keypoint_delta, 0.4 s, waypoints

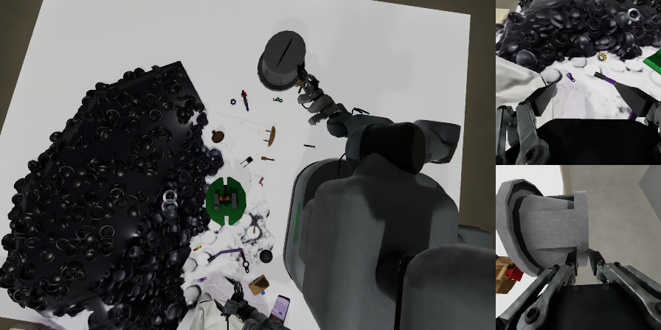R 216 955 525, -54 0 84, 0 -100 0, 21. L -121 1074 -404, -73 59 34, 43 1 90, 101. Camera 1187, 0 99 12, 100 0 0

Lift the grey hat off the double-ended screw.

R593530554608479537608521537
